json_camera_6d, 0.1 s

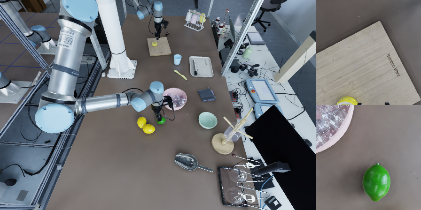R -7 81 1045, 0 58 81, 26 79 -56, 76. L 3 -712 1545, 0 57 82, -35 77 -54, 36. Camera 1002, 0 -58 -82
{"right": {"position": [-0.007, 0.081, 1.045], "rotation": [0.966, -0.210, 0.150, 0.258, 0.787, -0.560], "gripper": 0.076}, "left": {"position": [0.003, -0.712, 1.545], "rotation": [0.938, 0.282, -0.200, -0.346, 0.769, -0.537], "gripper": 0.036}}

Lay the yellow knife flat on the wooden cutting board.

{"right": {"position": [-0.007, 0.081, 1.045], "rotation": [0.966, -0.209, 0.151, 0.258, 0.787, -0.561], "gripper": 0.076}, "left": {"position": [0.033, -0.691, 1.476], "rotation": [0.898, 0.359, -0.254, -0.439, 0.737, -0.514], "gripper": 0.036}}
